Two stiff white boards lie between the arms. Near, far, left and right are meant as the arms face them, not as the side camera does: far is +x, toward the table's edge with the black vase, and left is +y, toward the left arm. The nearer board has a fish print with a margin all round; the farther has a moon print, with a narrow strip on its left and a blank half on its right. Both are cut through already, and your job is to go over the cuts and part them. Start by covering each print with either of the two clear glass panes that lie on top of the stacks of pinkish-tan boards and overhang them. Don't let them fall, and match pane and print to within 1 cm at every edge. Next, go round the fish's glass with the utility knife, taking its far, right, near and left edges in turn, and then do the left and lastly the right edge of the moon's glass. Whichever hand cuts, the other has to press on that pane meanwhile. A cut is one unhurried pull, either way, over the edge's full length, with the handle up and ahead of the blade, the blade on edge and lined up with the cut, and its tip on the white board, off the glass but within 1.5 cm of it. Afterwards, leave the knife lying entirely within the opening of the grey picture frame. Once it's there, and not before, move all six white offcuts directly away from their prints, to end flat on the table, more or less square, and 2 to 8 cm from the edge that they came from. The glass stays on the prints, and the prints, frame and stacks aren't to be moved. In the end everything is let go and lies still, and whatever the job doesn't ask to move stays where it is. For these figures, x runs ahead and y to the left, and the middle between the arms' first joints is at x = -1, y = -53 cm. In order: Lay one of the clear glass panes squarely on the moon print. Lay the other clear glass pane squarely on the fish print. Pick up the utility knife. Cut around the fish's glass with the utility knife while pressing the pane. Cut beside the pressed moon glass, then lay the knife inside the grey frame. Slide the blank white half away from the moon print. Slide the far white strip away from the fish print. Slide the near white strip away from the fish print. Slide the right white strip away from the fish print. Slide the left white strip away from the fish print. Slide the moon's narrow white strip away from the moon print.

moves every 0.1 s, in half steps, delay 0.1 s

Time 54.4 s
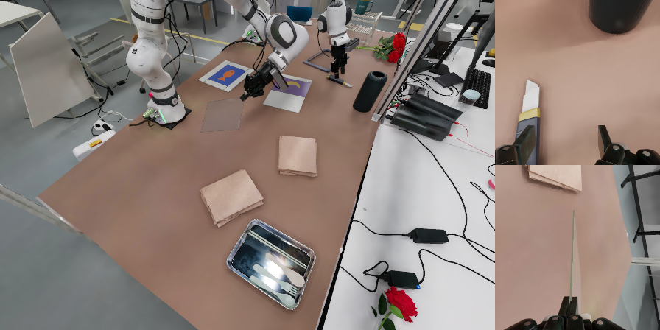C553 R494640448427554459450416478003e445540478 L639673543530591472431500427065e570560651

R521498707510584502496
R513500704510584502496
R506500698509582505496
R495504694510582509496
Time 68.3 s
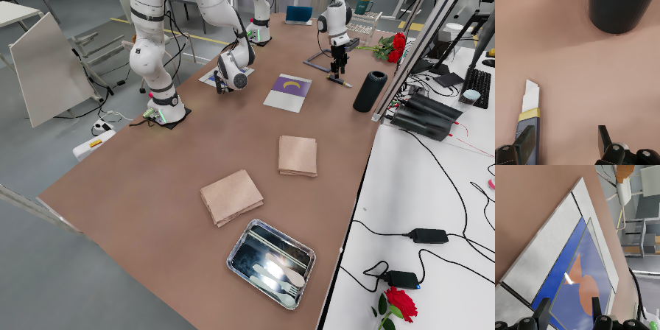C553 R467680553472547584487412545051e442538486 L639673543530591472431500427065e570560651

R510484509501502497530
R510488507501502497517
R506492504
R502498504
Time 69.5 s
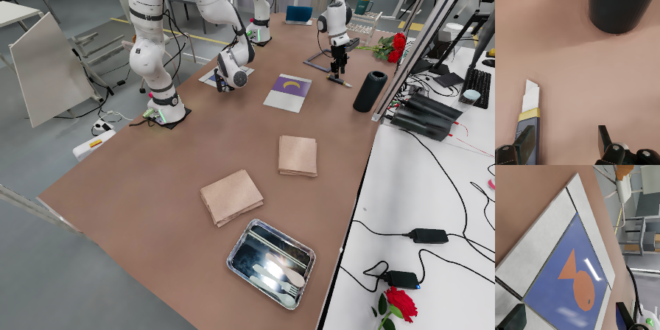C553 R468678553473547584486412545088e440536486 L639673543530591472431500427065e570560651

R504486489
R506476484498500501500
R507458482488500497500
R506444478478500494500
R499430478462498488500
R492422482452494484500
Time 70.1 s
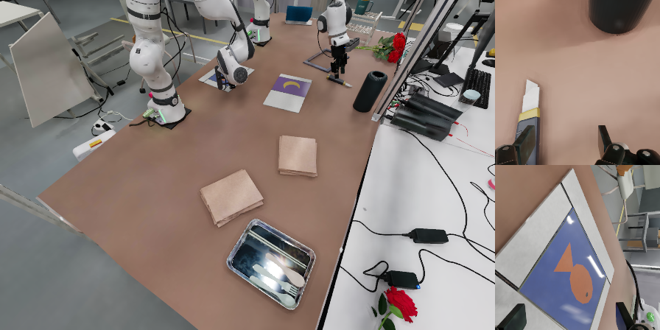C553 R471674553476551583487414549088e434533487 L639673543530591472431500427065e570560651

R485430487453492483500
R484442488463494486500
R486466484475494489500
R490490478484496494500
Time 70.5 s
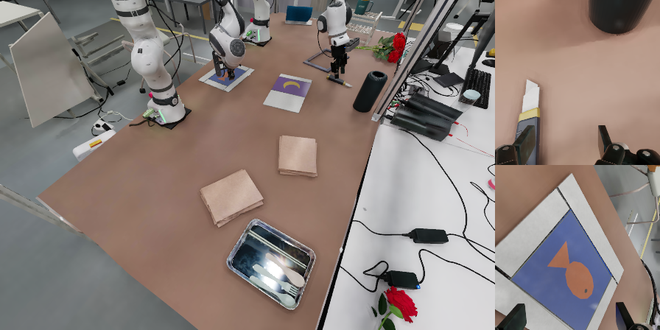C553 R470664554479567571481426564088e415526488 L639673543530591472431500427065e570560651

R497504477490496498500
R500510480494496501500
R502508484494494501500
R505506487496494500500
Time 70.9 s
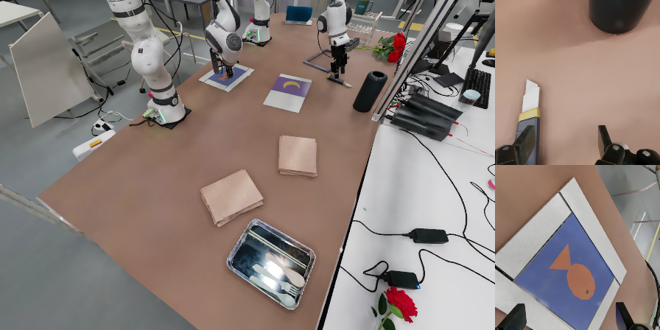C553 R469663552480570569480428567088e409525488 L639673543530591472431500427065e570560651

R506504489
R508502494
R509500496
R509500500
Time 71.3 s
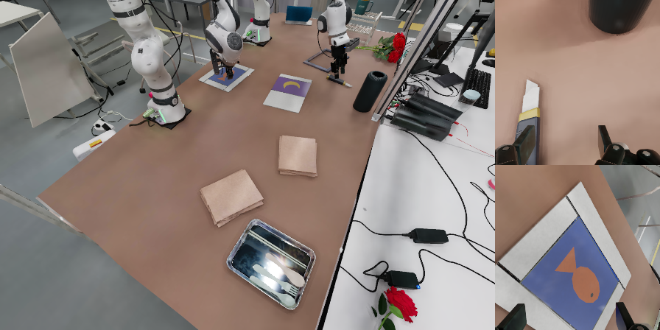C553 R468664551479571567478430568088e409525487 L639673543530591472431500427065e570560651

R506500504
R504500505
R502502504
R500502504
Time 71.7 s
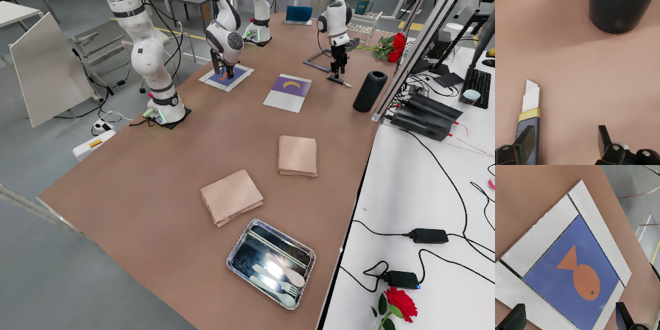C553 R470663550479571567478430568088e409525487 L639673543530591472431500427065e570560651

R499504503
R499504503
hold
hold
hold
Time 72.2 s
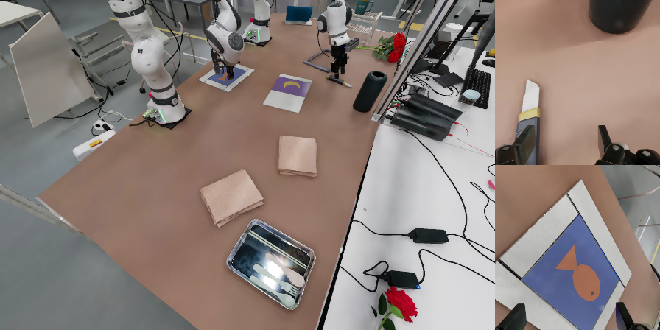C553 R469664551479571567479429568088e410525487 L639673543530591472431500427065e570560651

hold
hold
hold
R485506500508496499478 L506500508
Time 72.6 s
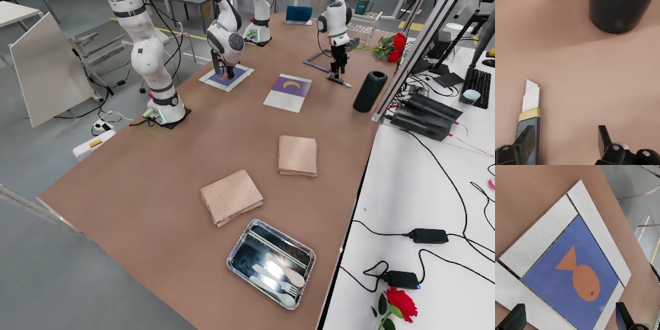C553 R470664551478571567479429567088e411525487 L639673543530591472431500427065e570560651

R471514504518490496478 L512502517
R456526504529486492460 L529506536
R447540504536488488463 L542508556501502502500
R444546501537492484460 L551508567
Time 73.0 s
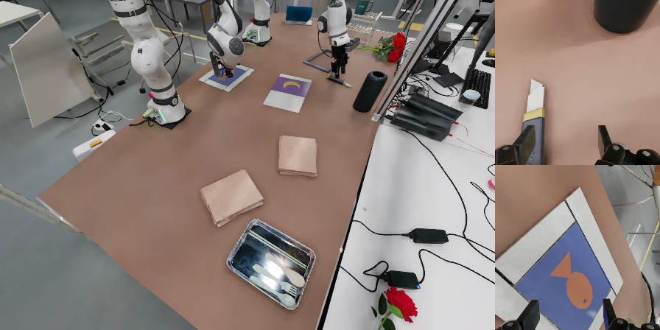C553 R466665552475565571474424560058e414526487 L641674545531591472432500427065e570560652

R444550501534494478460 L551508572501506502500
R448546501528496470464 L531510550500508504495
R450542500526500465473 L509512526500508504495
R456542500519502463487 L492514508500506504495
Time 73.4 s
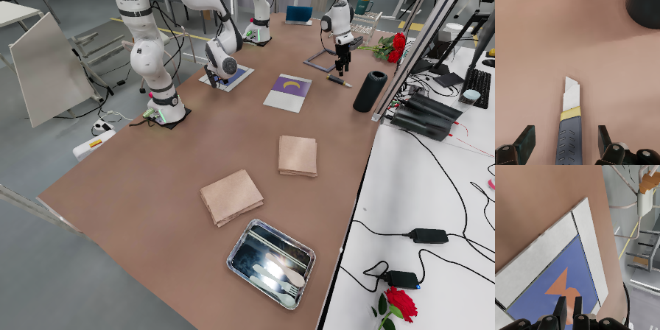C553 R458672552477555580462419544006e422528487 L650676555531591472432501427063e574559655

R461542495513504464500 L488516497
R473538494507504475500 L489530494
R482536495502504484500 L494544492
R491526495499504492500 L496552491
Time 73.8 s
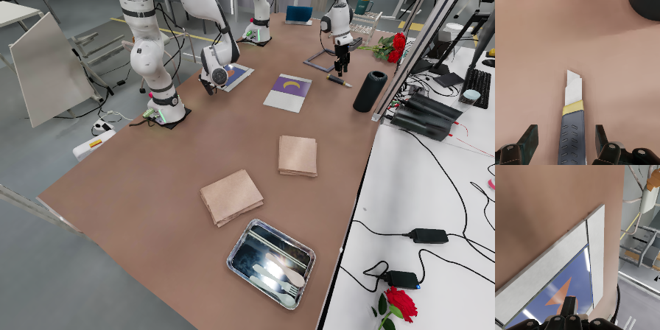C553 R453677552484551585450422537000e428530488 L649679556530591473431501427060e575559656

R496518495498506495500 L500558489
R500512496498506495500 L504554489
R503510497498506495500 L508548488
R503508497498506495500 L511536486
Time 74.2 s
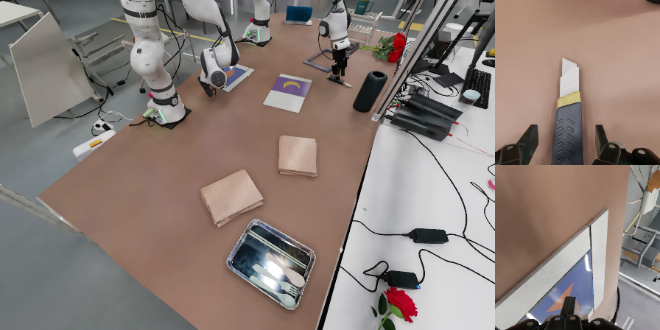C553 R452679552484550585449422537000e430531488 L647685557528592472431499428060e576562655

R503508497498506495500 L512528484
R498508496497504497500 L514518483
R492508497 L514512481
R490504498 L512510484
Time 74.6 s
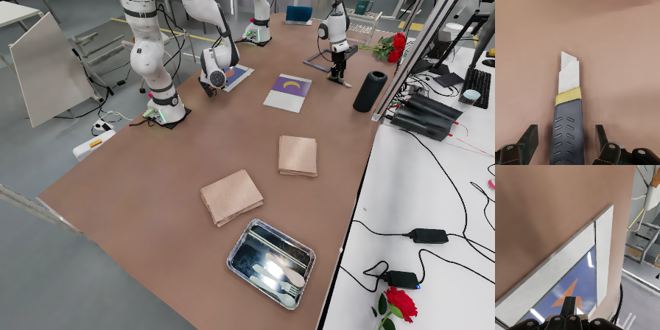C553 R454679551487551585448423538000e430531488 L647688557528592472431499428060e576564654

R489502500 L512510484
R494500501 L512510484
L512510484
L511510486
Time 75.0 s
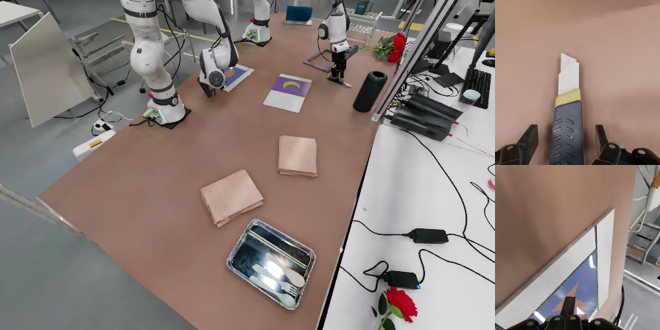C553 R453680551487552585449424539000e430531488 L647688556528592472431499428060e577564654

L509510490
L504506494
hold
hold
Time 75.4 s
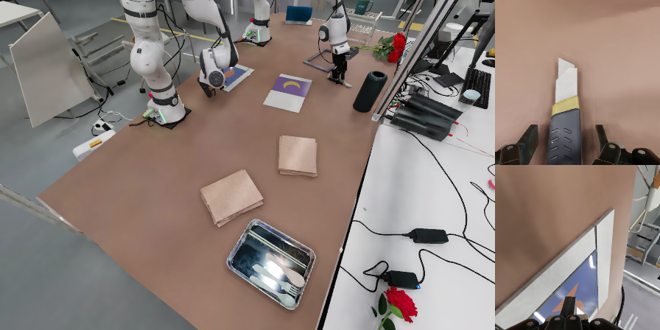C553 R452680551487552584449424539000e430531488 L648690555529591471431499428060e577566653

L499496503
L500496504
L498496505
L498496505
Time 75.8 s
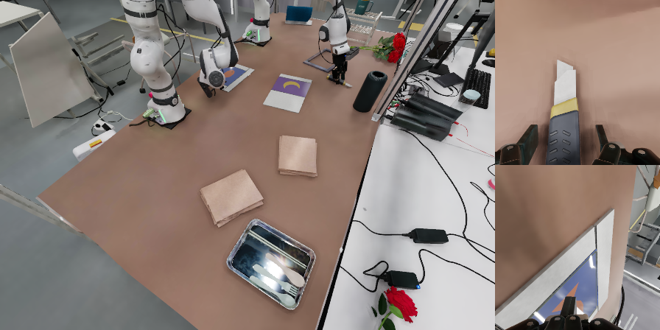C553 R452680551487552584449424539000e430531488 L649690554529591471430500428060e577567652

L498498505
L498498505
L498498505
L498496505
L498496505
L498498505
L498498505
L497498503
L497498503
L497498503
L497498503500500500460
L497498503500500500460
L499498503500500500460
L501500502500500500460
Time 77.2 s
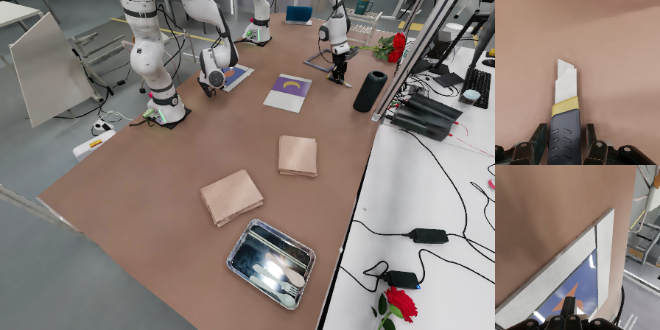C553 R453680551487552585448424539000e430531488 L648689555529591471430500429038e577566653

L499496503500500500467
L500498500500500500467
L502496499499500498467
L502496499
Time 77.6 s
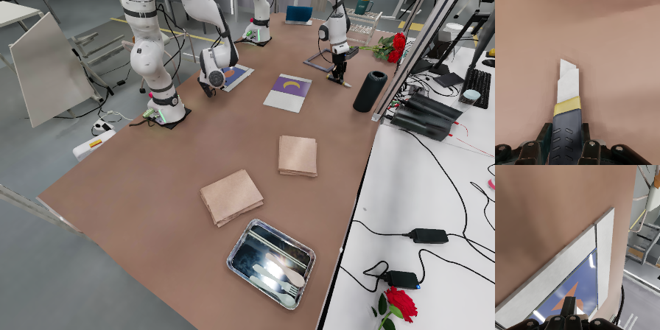C553 R453680551487552585448424539000e430531488 L648689555529592472430500429033e577566653

L501496497
L503494497
L502494495
L502482495
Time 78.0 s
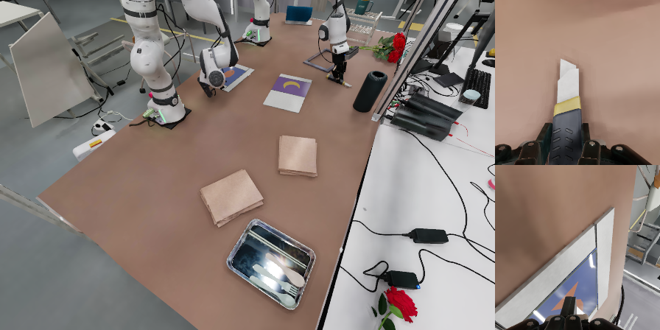C553 R453680551487552585448424539000e430531488 L648689556529592472430500429033e577565653

L500472496
L482452495499504498490
L463438494499510498490
L405442491501526493490
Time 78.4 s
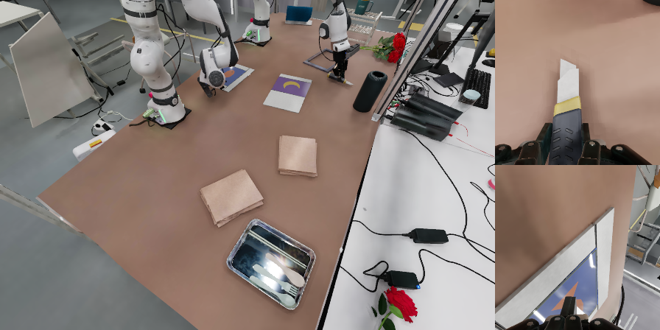C553 R453680551487552585448424539000e430531488 L648685555530591471429501429033e576563654

L355452487501542488490
L313466486501554487490
L296476489502560484490
L297482495505564481490
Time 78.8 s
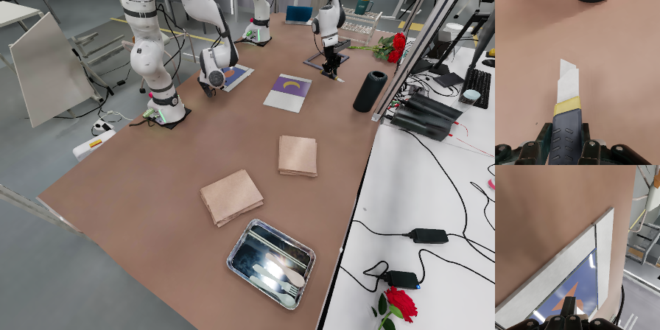C553 R453680551487552584448424539000e430531488 L629678551529589464416505446033e568554655

L304484496506568478490
L309486496509572476490
L310488494511574475490
L311492493512578473490
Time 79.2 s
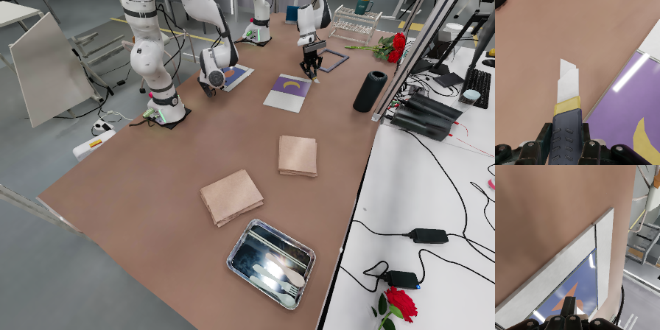C553 R453680551487552584448424539000e430531488 L597677549524588458403516479033e555547654

L313496492515580469490
L316496493517582464490
L316492493520582461490
L318484492522582455490
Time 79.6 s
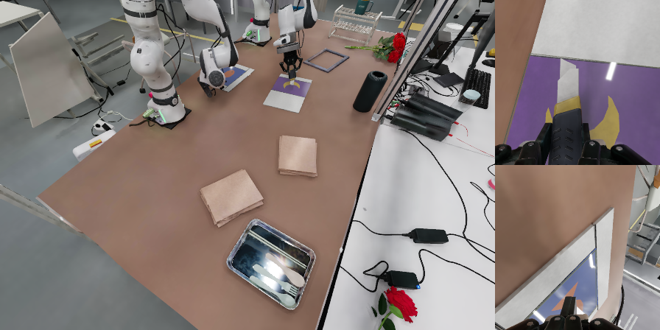C553 R453680551487552584448424539000e430531488 L566678549518588456407530522033e541543653

L321478495524582450490
L325468498525580441490
L325460498525578437490
L326456497523574429490
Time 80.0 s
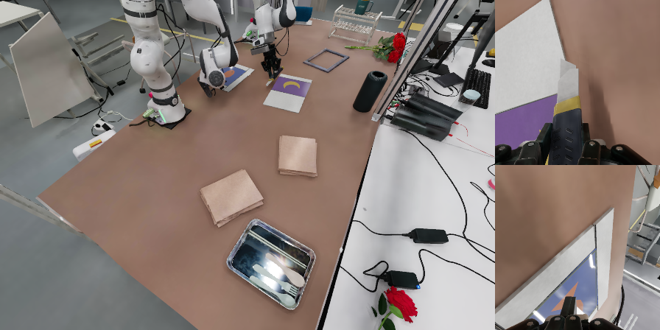C553 R453680551487552584449424539000e430531488 L537677549522589459435544561033e529540655

L327454495521572423490
L331454489516568417490
L333458481511564415490
L335468476505558411490
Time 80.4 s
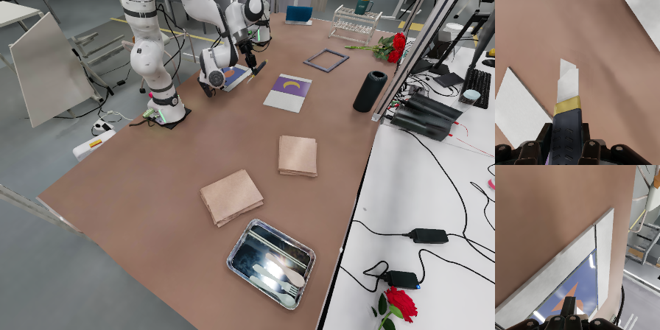C553 R453680551487552584449424539000e430531488 L510670552540581457481553583033e516538659

L335480472499552409490
L338502468494546407490
L339520466490540406490
L376542467491528430490
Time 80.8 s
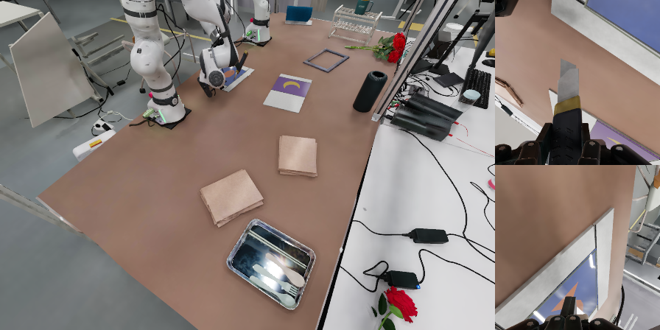C553 R453680551487552584449424539000e430531488 L487663552559556442530552580033e500543660

L415558470494516450490
L459554470499508472490
L489536470503502486490
L501518473503498492490
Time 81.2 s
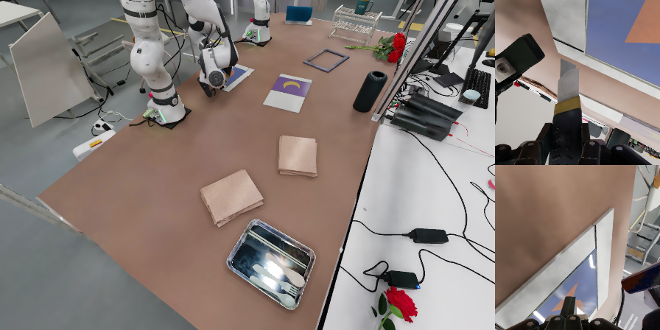C553 R453680551487552584448424539000e430531488 L473669551564538433550546573033e486555656

L500508480504498494490
L496508486
L494512492
L495514493
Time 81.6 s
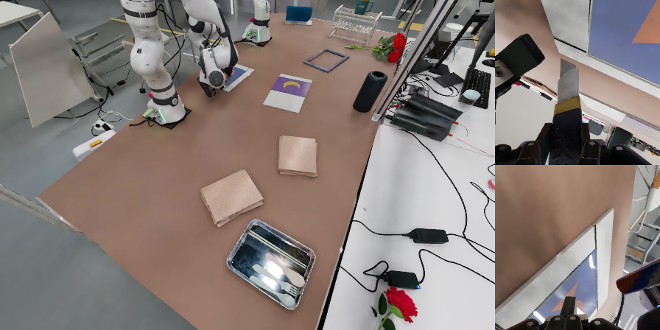C553 R453680551487552584448424539000e430531488 L474669550564537433550546573033e486557655

L496514495
L496514495
L496514495
L497516497
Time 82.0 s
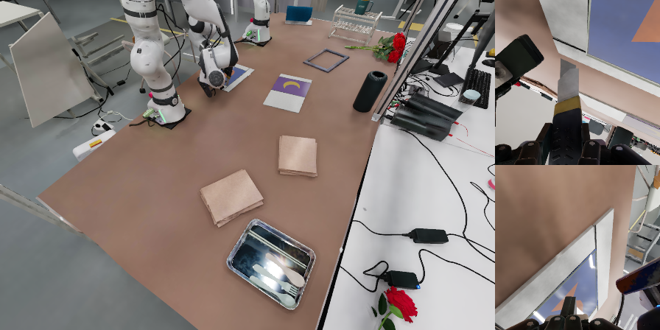C553 R453680551487552584448424539000e430531488 L474669549565537433551544574033e486557655

L498514501
L499510503
L502504504
hold
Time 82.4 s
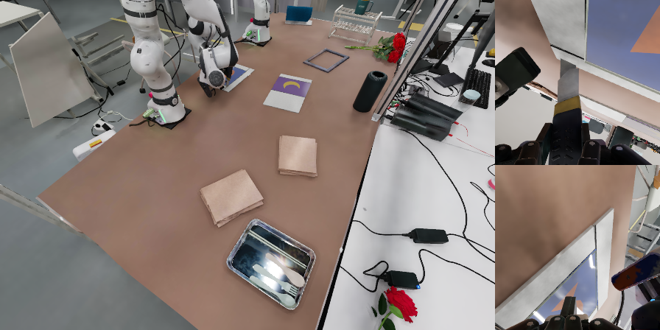C553 R453680551487552584448424539000e430531488 L474671549565536433552543574033e485559654

L502496504
L502496504
L502498504
L502498505
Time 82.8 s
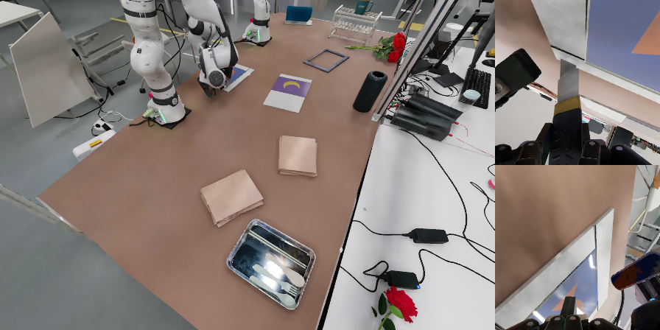C553 R453680551487552584448424539000e430531488 L474671549565536434551543574033e485559654

L502498505
L502498505
L502498505
L502498505
L502498505
L502496504
L502496504
L502496504
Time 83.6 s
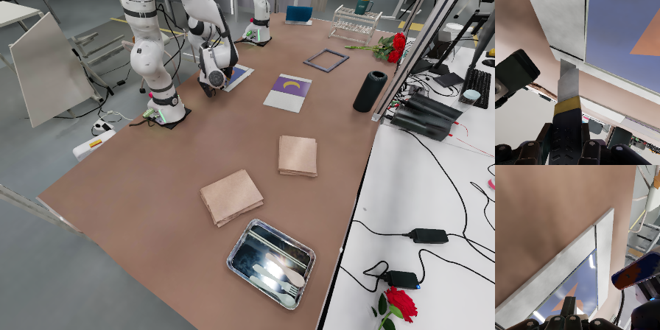C553 R453680551487552584448424539000e430531488 L474671549566537434551543574033e485559654

L502496504
L502498504
hold
hold
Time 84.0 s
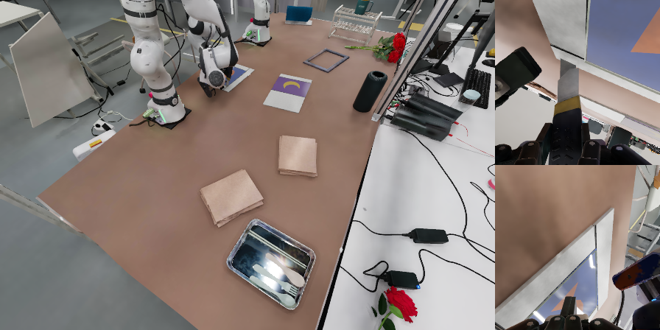C553 R453680551487552584448424539000e430531488 L474671549566537434551543575033e485559654

hold
hold
hold
hold
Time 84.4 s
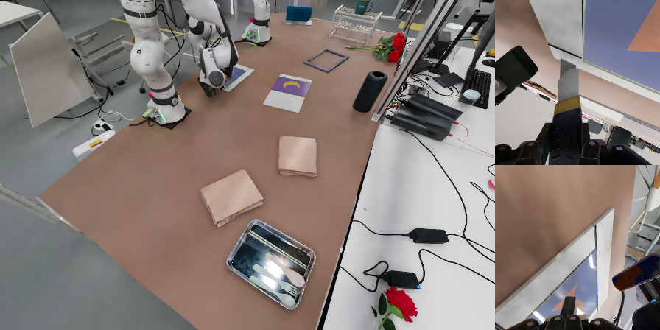C553 R452680551487552584449424539000e430531489 L474671549566537434551543575033e486559654

hold
R499500507500504500500
R497502514500508500500
R494506535500518500500
R492508556502526499500
R486512572501532497500
R482516578498532496500
R484526568498528496500 L497500499499500503490
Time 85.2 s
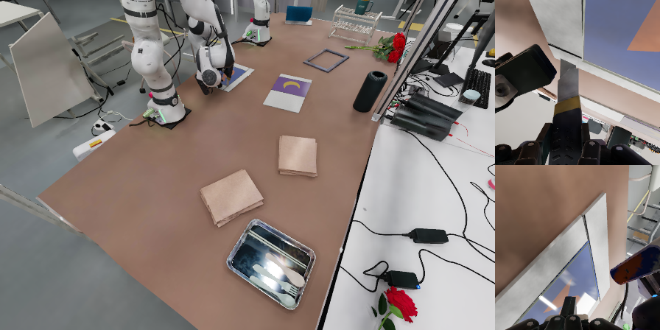C553 R452680558498551586455422544000e429531491 L474671549566537434551543575033e486559654

R485536557497524497500
R494540537498516496500
R498546520497510499500
R500550511497506499500 L497504499
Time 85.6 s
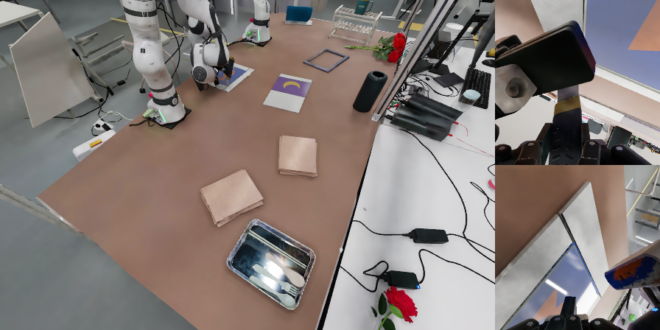C553 R449681566507551586459423549000e427531495 L474670549566537434551543575033e486558654

R505552511 L498504501
R509552511 L498504501
R513552514501506497500 L500504500
R515552515501506497500 L500506500
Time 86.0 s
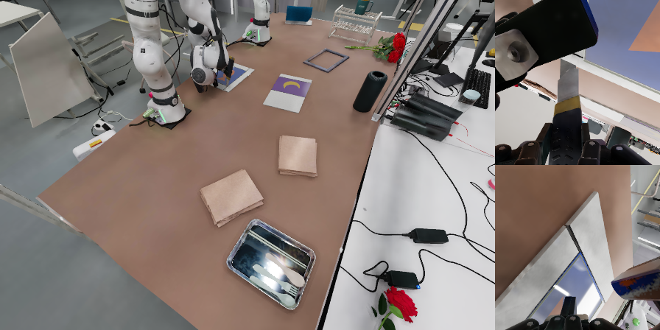C553 R448684565507552585459424550000e431533496 L474670549565537434550544574033e486558654

R515552515502506499500 L500506500
R515546515502506499500 L502510499
R513542514502506499500 L502514499504500498490
R513536514501506497500 L504518505
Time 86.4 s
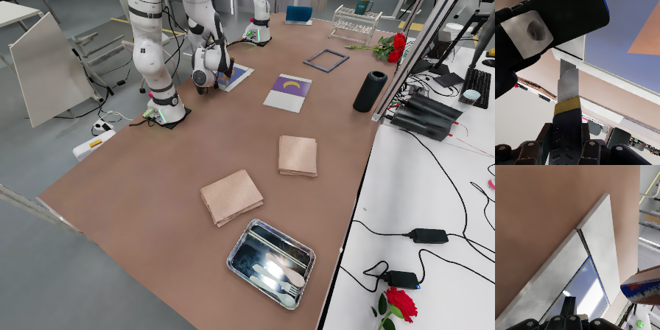C553 R448687565507552585460424550000e435535497 L473671550565537434550544574033e486558654

R513530514501506497500 L507520510507500495490
R512532512501506497500 L512520523507500495490
R512532512501506497500 L516518532508498494490
R512532512499506498500 L522514541507498495490
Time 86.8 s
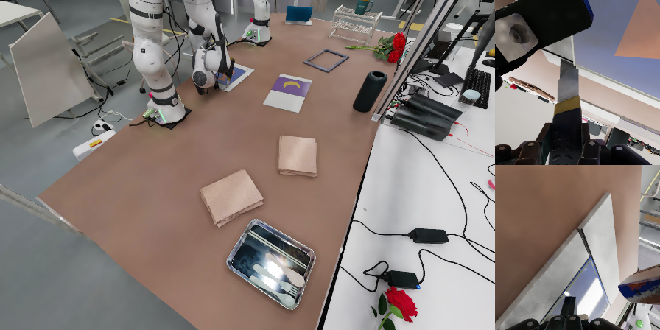C553 R449688566507552585459423550000e436536497 L475673552565538434551542575033e486558654

R506532508 L526508545
R497532503e544528496 L535508555
R488532497e540524496 L539508559
R484532494496500506500 L540508561
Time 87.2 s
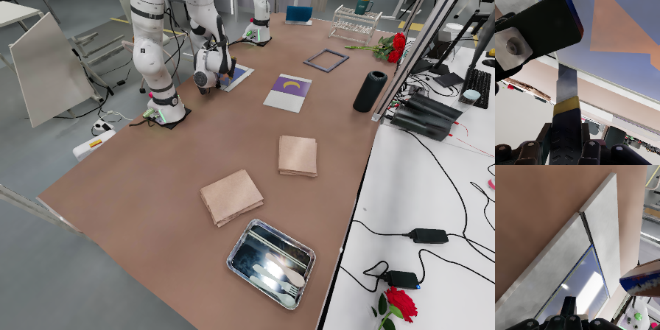C553 R452688568510550586458424549000e438537497 L477673556566538435551541576033e486556655

R482532493496500506500 L539506559
R482532493494500507500 L539506559
R481532491493500505500 L538506558
R481532491493500505500 L537504556
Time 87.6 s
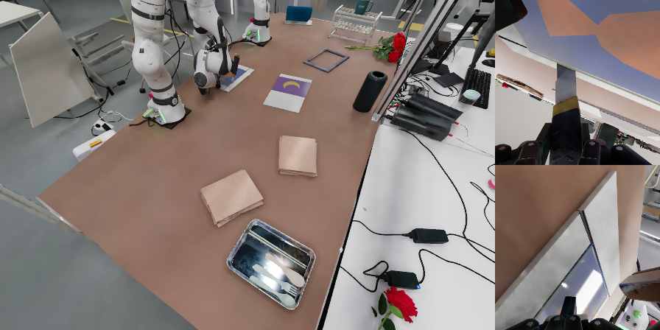C553 R452688568511549587458423549000e439538497 L482673563567538436550541576033e488552658

R481532491493500505500 L537504554
R481532491494500507500 L536504552
R481532491494500507500 L535504550
R481532491494500507500 L534504548
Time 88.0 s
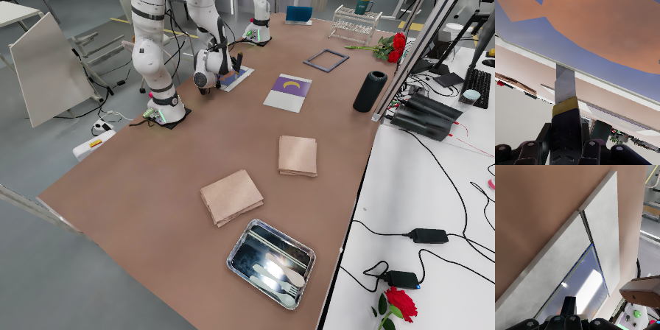C553 R452688568511549587458423549000e439538497 L487673570567538437550540577033e489549660

R481532491494498507500 L534504548
R481532491492498506500 L534502548
R481532491492498506500 L533502547
R481532491492498506500 L533502547
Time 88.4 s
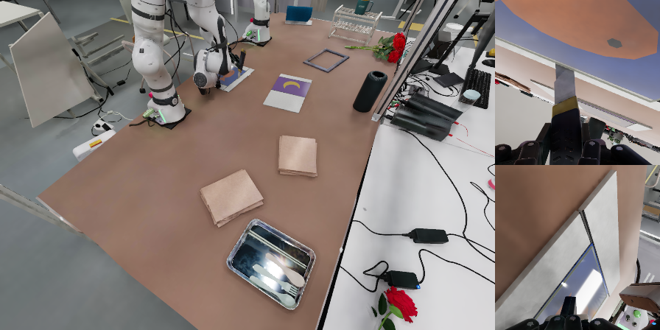C553 R452688568511549587458423549000e439538497 L491674577568538437549540577033e491546662

R481532491492498506500 L533502545
R481532491492498506500 L533502545
R481532491492498506500 L532502543
R481532491492498506500 L532502543502506499490
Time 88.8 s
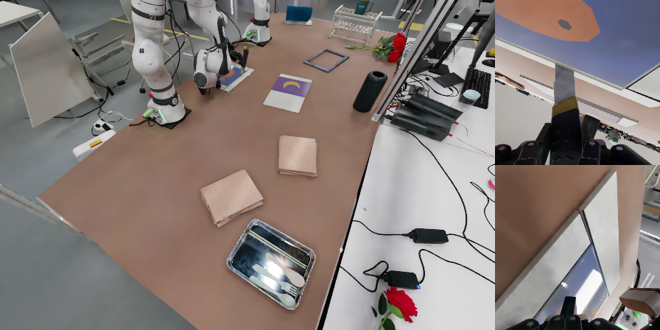C553 R452688568511549587458423549000e439538497 L496674584568538437549540577033e493543664

R481532491492498506500 L532502543500506500490
R481532491492498506500 L531500541501506502490
R481532491492498506500e529518496 L529500537501506502490
R481532491492498508500e528518494 L529498536501506502490
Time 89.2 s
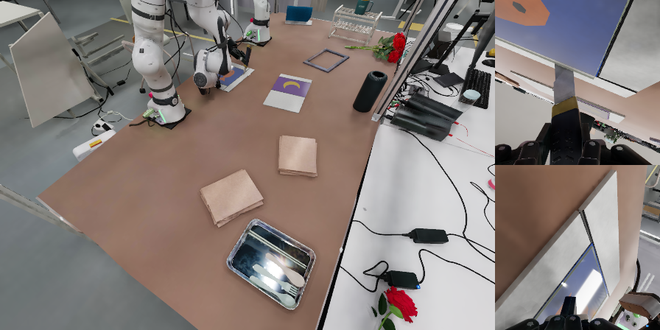C553 R452688568511549587458423549000e440538496 L500674590568538437549540577033e494541667

R481532491492498508500 L528498534500506500490
R481532491494498507500 L527498536500506500490
R480532489492498506500 L527498536500506500490
R480532489492498506500 L527494536500506500490
